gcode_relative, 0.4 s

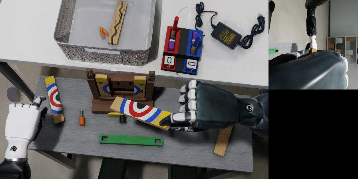R 293 6 323, -38 81 -45, 1 49 87, 12, tips -29 91 165, -31 130 175, -32 98 117, -51 101 113, -69 103 108. L 391 324 77, 73 -11 -67, 68 2 74, 24, tips -12 98 168, -14 142 178, 0 104 118, 20 108 119, 38 109 119. Camera 150 50 875, 36 3 -93, 8 -100 0

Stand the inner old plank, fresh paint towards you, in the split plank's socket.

T1 G91 G1 X36.5 Y-52.2 Z13.2 A3.6 B-9.4 C-16.5 S0.0
T2 G91 G1 X0.0 Y0.0 Z0.0 A0.0 B0.0 C0.0 S29.7
